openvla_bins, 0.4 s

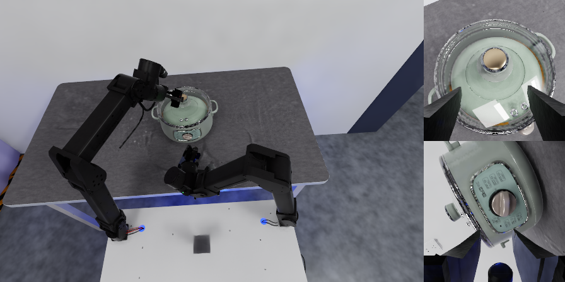R -96 35 871, -11 -68 73, -39 71 59, 31. L -154 -167 832, 29 -10 95, 91 32 -25, 67. Camera 860, -3 -55 -83

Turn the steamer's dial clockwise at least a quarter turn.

128 128 127 128 128 128 92 128 128 128 128 128 128 198
